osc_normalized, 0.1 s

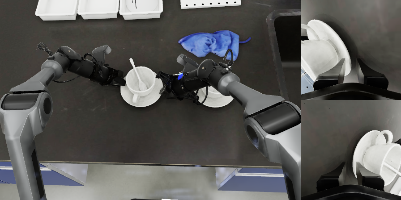R 431 25 32, 12 59 -80, 24 76 60, 21. L 473 189 24, 8 -63 -77, 24 76 -60, 21. Camera 13 -7 853, 43 9 -90, 6 -100 -7

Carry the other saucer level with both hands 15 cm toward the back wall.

[-0.049, -0.095, 0.120, -0.067, -0.067, 0.034, 0.49, -0.057, 0.036, 0.068, 0.086, 0.002, 0.028, 0.49]
